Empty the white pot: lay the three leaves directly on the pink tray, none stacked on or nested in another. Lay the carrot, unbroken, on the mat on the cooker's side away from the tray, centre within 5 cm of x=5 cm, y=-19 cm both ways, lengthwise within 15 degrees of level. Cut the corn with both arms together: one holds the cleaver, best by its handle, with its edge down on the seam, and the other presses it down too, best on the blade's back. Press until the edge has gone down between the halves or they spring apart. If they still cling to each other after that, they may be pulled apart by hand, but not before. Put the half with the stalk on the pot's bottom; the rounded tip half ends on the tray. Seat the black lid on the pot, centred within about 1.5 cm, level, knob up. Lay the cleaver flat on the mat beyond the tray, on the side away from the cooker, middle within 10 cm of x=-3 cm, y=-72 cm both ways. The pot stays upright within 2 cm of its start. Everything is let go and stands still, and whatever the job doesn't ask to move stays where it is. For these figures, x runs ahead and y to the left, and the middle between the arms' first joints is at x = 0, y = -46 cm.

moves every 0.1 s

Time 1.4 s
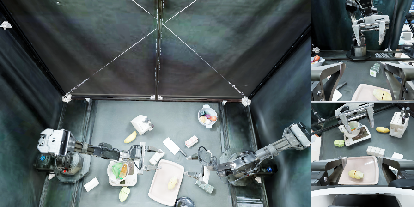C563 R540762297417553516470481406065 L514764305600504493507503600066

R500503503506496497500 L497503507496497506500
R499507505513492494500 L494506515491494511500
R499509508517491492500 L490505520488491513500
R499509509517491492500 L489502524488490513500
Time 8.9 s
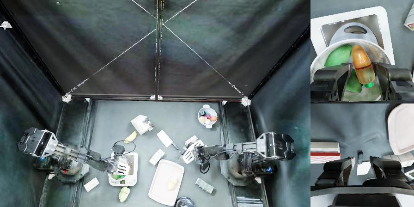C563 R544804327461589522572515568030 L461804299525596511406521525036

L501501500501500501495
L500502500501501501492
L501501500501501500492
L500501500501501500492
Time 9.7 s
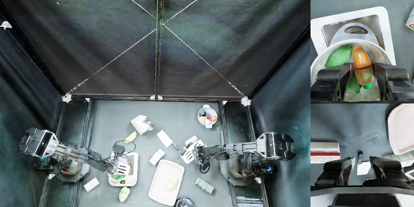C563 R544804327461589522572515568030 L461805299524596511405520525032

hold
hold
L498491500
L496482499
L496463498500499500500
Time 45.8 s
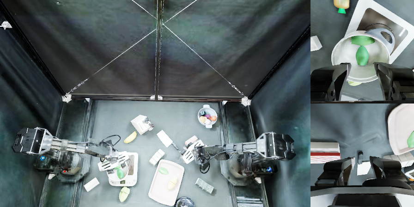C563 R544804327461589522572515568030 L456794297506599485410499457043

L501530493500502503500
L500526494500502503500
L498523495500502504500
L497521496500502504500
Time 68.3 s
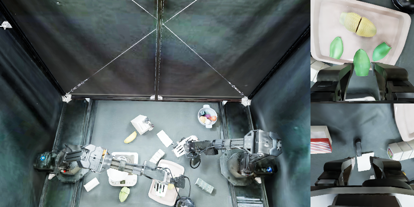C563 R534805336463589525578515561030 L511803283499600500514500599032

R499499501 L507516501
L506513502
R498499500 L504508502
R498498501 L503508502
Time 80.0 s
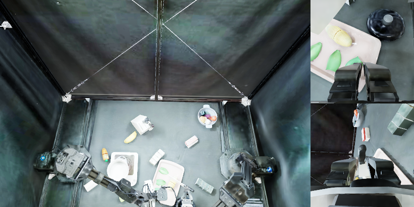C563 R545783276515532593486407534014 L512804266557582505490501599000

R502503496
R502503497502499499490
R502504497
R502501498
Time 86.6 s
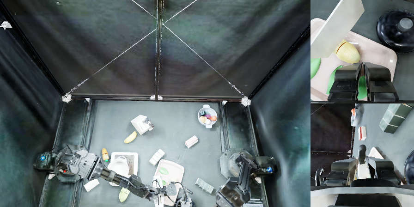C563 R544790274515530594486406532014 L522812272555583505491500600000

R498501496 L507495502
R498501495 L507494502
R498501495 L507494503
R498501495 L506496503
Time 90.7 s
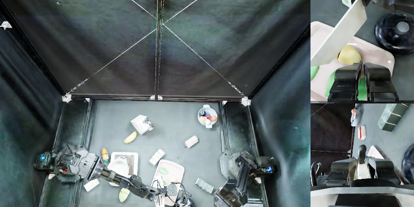C563 R543790271516530594486406532014 L524811271556583505491501600000

R500501498 L502499506
R500500497 L502499506
R500501497 L502500506
R500501498 L502499505
R500501498 L501500505
L502500506
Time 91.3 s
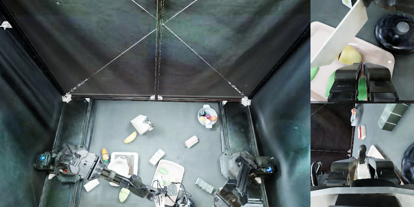C563 R542790271515530594486406532015 L524811271556582504491501600000

L502500505
R501501498 L501500505
L501500506
L501499505
L501500505
L501499505
L501500505
L501499505
L501500505
L501501505
L501501505
L501500505
L501499505
L501501505
L501500504
L501501505
R501498501 L501500503
R500495501 L501500501
R502493505500497499490 L501500499
R502492507500494499490 L500501497
R503491509499491499490 L500501494
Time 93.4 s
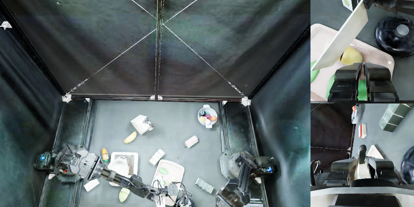C563 R543789271511530595482407531014 L525810271557582505490501600000

R503491510499490500490 L500501492
R501492509500493501490 L498503493
R501493509500494500490 L497502491
R501492510500493500490 L497503489
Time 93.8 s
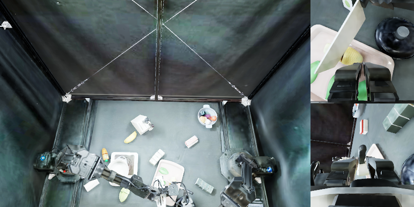C563 R544789273501531595477408531014 L525810271557582506489500599000

R501492510500494500490 L497503489
R501493511500493500490 L497503488500499501500
R501493512500493500490 L498503487500496501500
R501493511500494501490 L498503487
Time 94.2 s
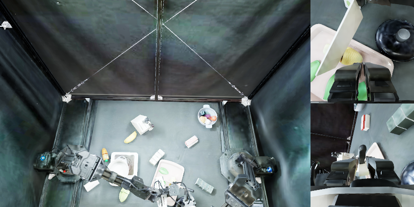C563 R545789275493533594473408530014 L526810271556582508485500599000

R500493509501497501490 L496504488
R499493507 L496503489
R499493507 L496503490
R499493506 L496503488
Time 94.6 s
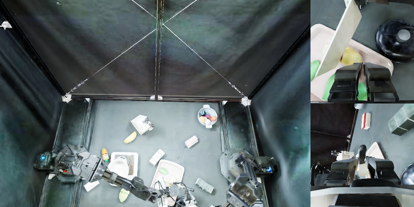C563 R545788275490533594472409529014 L526810271556582509484500599000

R499493507 L496503490
R499495506 L496502489
R499495506 L495502488
R498494505 L495502489
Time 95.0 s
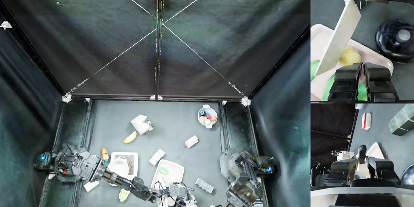C563 R545788275490533594471409529015 L526810271556582509484500599000

R498495505 L496503489
R498495505 L495502489
R498495505 L495502489
R498495505 L496502488
R499496505 L495502489
R499496504 L495502489
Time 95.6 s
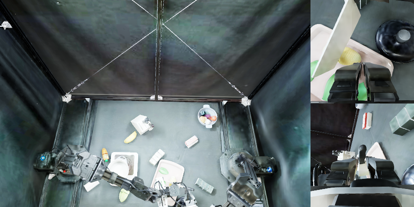C563 R545787275490532594472408528015 L526810271556582509484500599000

R500497504 L495502488
R499498504 L495502488
R500498504 L495502488
R499498504 L495502488
R499498504 L496502491
R499498504 L497501494
R499498504 L499502498
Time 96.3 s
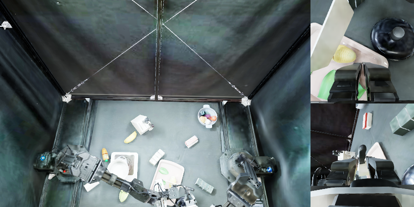C563 R545787276490532594472408528015 L526810268556582508486500599000

R499498504 L499502500
R499499503 L499502500
R500499502 L499502500
hold
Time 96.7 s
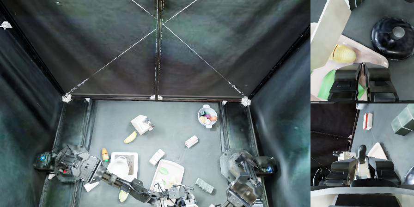C563 R545787276490532594473408528015 L526810268556582508486500599000

hold
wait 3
R502501503500497500490 L501501500500498500500
R503501505500494500490 L502501499500496500500
R503501505500491500490 L504499499500495500500
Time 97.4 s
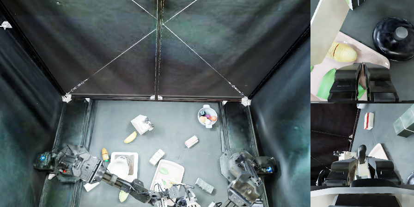C563 R545787279487531594472408527014 L526811268555583510482500598000

R503502504499490500490 L505499498500495499500
R503502502499491500490 L504498498500496499500
R502504502500492500490 L505499497501496499500
R502506502500493500490 L506498498501495500500
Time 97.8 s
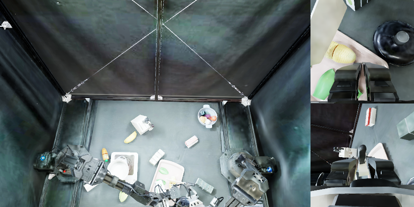C563 R546787281479532592470408525014 L527811268555583513475501597000

R503507502500493500490 L506498498501494500500
R502506501500494500490 L505498498500496500500
R501508499500495499490 L505500500500497499500
R501509499500496499490 L505502502500496499500
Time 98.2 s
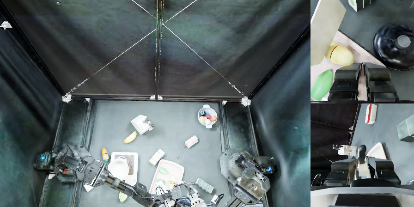C563 R546789282474532591470408523014 L528811268554583517470500595000

R501508499500497499490 L504502503
R500500500500500500490 L500500500500500500500
R500500500 L500500500500500500500
hold
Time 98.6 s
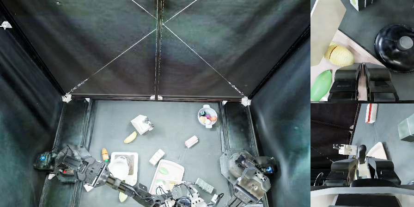C563 R546789282473531591470407523014 L529812268553583517468501595000

R500502499
R500502499
R500502498 L500498502
R500502497 L502497507
R499502496 L502498507
R499502495 L502497510
R499503495 L502497510
R499504494 L502496507
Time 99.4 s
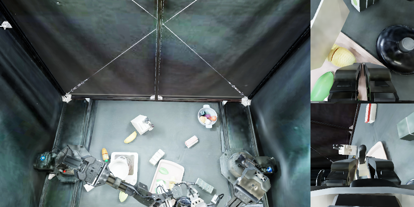C563 R546789281473532591471407524014 L529812269553583517468501595000

R499504494 L501496505
R500505495 L500497504
R500505494 L500497505
R500505493 L501495504
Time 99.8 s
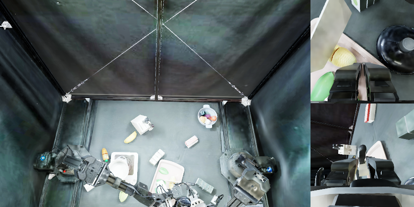C563 R546789280474532591471407524014 L529812269553583517468500595000

R499504493 L501496504
R500505493 L501496504
R500504494 L501496504
R500504495 L501496504
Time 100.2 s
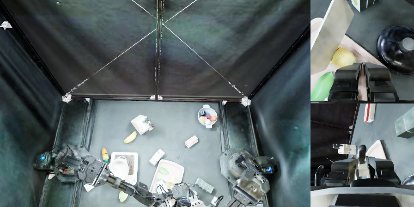C563 R546789280474532591471407524014 L529812269553583517468500595000

R500504496 L500497505
R500505496 L501496504
R500504496 L501496503
R500504496 L501495504
R500503496 L500496504
R500504496 L501496504
R500504496 L501496504
R500504496 L501495504
R500504496 L501495503
R500504497 L501495504
R500503496 L501495504
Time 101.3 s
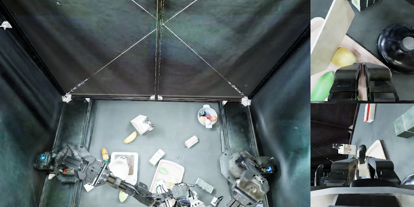C563 R546790279474532591471407524014 L529813269553583517469500595000

R500502496 L501496504
R500502497 L501495503
R500502497 L501495503
R500502498 L501495504
R500502498 L501495503
R501502498 L501496503
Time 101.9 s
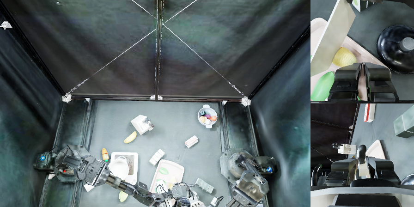C563 R546790279474531591471407523014 L529812270553583517469501595000

R500501498 L501498504
R500501498 L501497504
R500501498 L501498503
L501498503
R500501498 L501499503
L501499503
R500502498 L501491498501499499500
R500502499 L499484493
R500501498 L499476498503493495500
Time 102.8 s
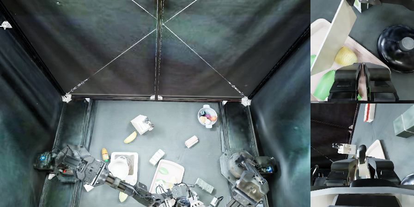C563 R546790279473531591470407523014 L528810270553582520466499594000

L500469501504488491500
L500467503506486489500
L498468504507486489500
L497469503507486488500
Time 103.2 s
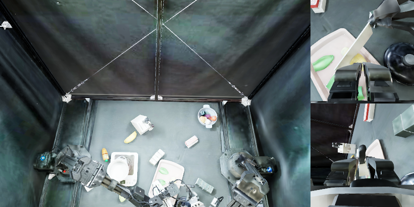C563 R546790278473532591470407523014 L527801275556574536448497586000

L498467504507486488500
L499467505507486488500
L499468505507486489500
L500474511505488490500
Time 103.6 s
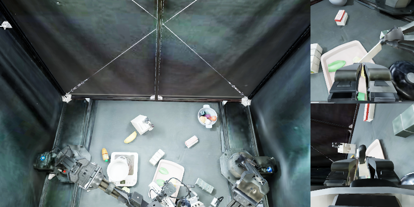C563 R546790278473532591470407523014 L526791279557563553433498574000

L501482513504492493500
L503487514503495494500
L503491513502496496500
L501498512501497498500
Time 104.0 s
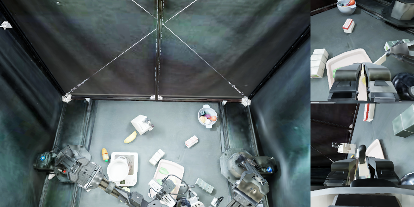C563 R546790278473532591470407523014 L527788284557558558428500570000

L500502508
L500505506
L501504505
L500505504
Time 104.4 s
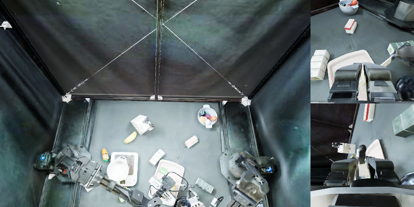C563 R546790278473532591470407523014 L527789287556558559428500569000

L501505504
L501504504
L500504502
L500502500
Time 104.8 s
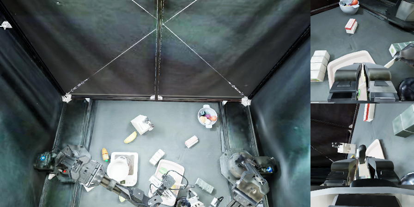C563 R546790278473532591470407523014 L528790288556558559427500569000

L499502499
L500501498
hold
L500501498
L500502497
L500501498
L499501498
L500502499
hold
L500501498
hold
L500500497
L500501498
L499502499
L500501498
L500501498
hold
L499501499
L499502499
L500501497
L499501499
L499502498
hold
L499504498
L499507498
L498509498
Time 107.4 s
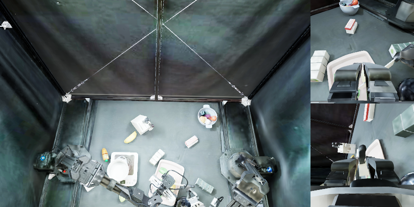C563 R546790278473532591470407523014 L528790288557558559427501569000

L498512498
L497513499
L497515498
L497516498
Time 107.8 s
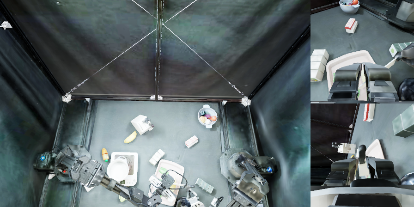C563 R546790278473532591470407523014 L528792289557557559427502568000

L497517497
L497517498
L497517497
L497517498
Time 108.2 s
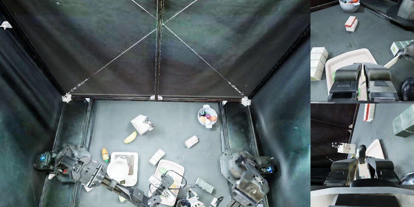C563 R546790278473532591470407523014 L527794289557557559427502568000

L497517497
L497517496
L496518497
L496515497
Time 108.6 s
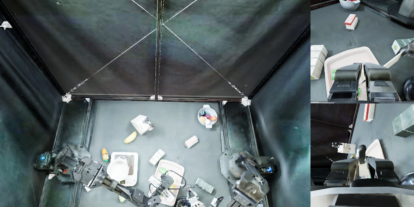C563 R546790278473532591470408523014 L527796289557557559427503568000

L497513498
L497511498
L496512497
L496512498
L500500500500500500500
L500500500
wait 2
R501503500 L499504500
R500504501 L498507501
R500505500 L498507500
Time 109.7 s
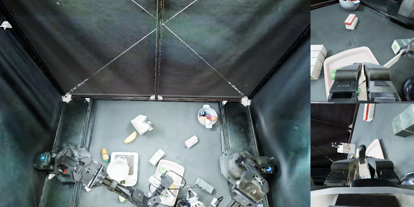C563 R546791278473532591470407523014 L527797289558557559427503568000

R500506500 L497509500
R500507500 L497511500
R501507500 L497510500
R501508500 L496514500
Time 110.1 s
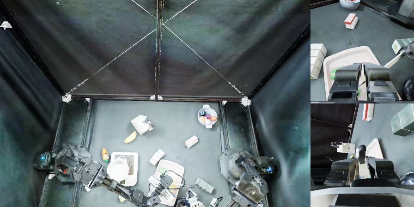C563 R545792278472531591470407523014 L527798289558557559427504568000

R501508500 L496514499
R502507501 L496514499
R502507500 L496515499
R501508501 L496516499
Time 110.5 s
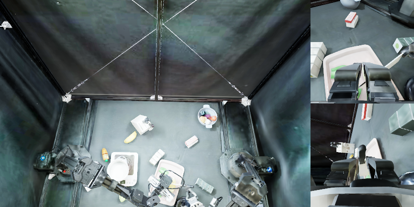C563 R545793278472531591471407523014 L526799289558556559427505568000

R502508500 L496515498
R502508500 L496516498
R502509500 L496518498
R502509500 L495517499
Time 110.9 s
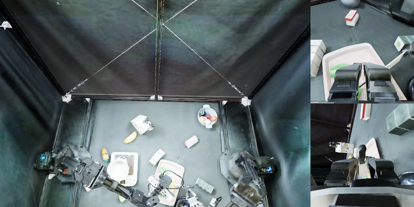C563 R545795278472531591471407523014 L526802289558556559427505568000

R501508500 L495516498
R502508500 L495516497
R502507501 L495516497
R501505500 L496513498
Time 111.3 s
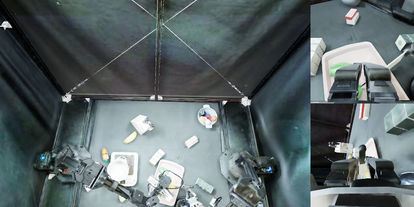C563 R546796278472531591471407523014 L526803290558556559427505568000

R501505500 L496513496
R501504500 L496512497
R501504500 L496512497
R501504501 L496512497
R501504501 L495513497
R501504500 L495513497
R501504500 L495514497
R501504500 L495514498501501503500
R501504501 L495513497
R501504500 L495513497
R501504501 L495512498
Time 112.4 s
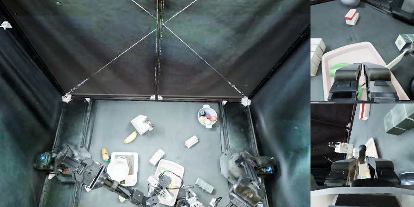C563 R546796278473531591471407523014 L526803290559556559427505568000

R501504500 L495513498
R501504500 L495513497
R501504500 L495513498
R500503500 L495513497
R501504500 L495512498
R501503500 L495513497
R501504500 L495513497
R501504500 L495513498
R501504501 L495513498
R501504501 L495513498
R501503500 L495513498
R501504501 L495512497
R501504501 L495513498
R501504501 L496500498501500503514
R501503500 L498487499501500503510
R501504500 L501482499494498504512
R500503500 L504478498487495504507
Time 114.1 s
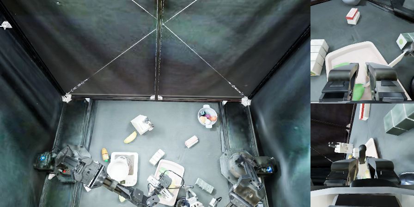C563 R546797278473531591471407523014 L525801290555560558426502568013

R500503500 L506481501482492504510
R501503500 L505486503480490505506
R501503501 L504492502480491506508
R501504501 L504491500479491506506
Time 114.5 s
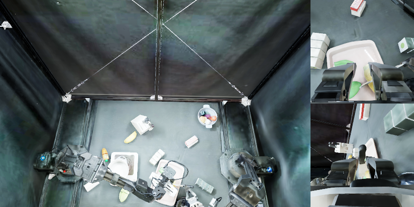C563 R546797278473531591471407523014 L526798291543576548419509558024

R501503501 L505492499479491506508
R501503501 L504491499479491506505
R500503500 L504493499479491506507
R501504500 L504495499480491507506
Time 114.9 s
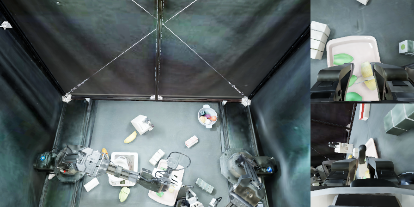C563 R546797278473531591471407523014 L527795291532589532412515546032

R501503500 L505497498480491507508
R500503500 L504501499480491508505
R501503501 L503503498480491508507
R501503500 L503503498479492508505
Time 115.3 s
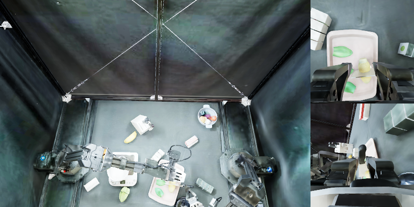C563 R546797278473531591471407523014 L527793291521597513406516531041

R500503500 L504502498479492508508
R500503500 L504502499480492508506
R501503500 L504502498480492508507
R500503500 L504500498480492507505
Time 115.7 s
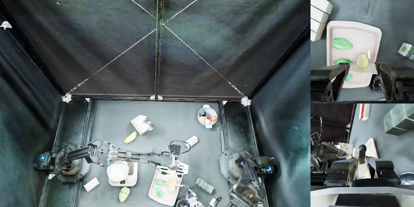C563 R546797278473531591471407523014 L528793292511599491402512517049

R501503500 L503502498486495505500
R501503500 L503502498493498502500
R501503500 L502503495
R500503500 L502503493
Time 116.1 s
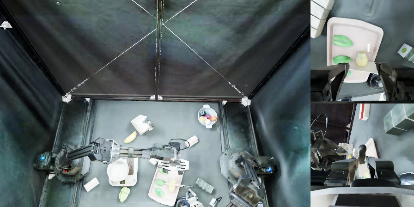C563 R546797278473531591471407523014 L528793293509598483401511513050

R500503500 L502503494
R501503500 L502503494
R501503500 L502503494
R501502500 L501503494
R500502500 L501503494
R500503500 L502503494
R501503500 L502503494
R501503500 L502503493
R500502501 L501505493
R500503501 L501504494
R501503500 L501504493
R501503500 L501504494
R500502500 L501503494
R500503501 L501504494
R500503500 L501503494
R500502500 L501503494
R500502500 L501502495
R501502500 L501502495
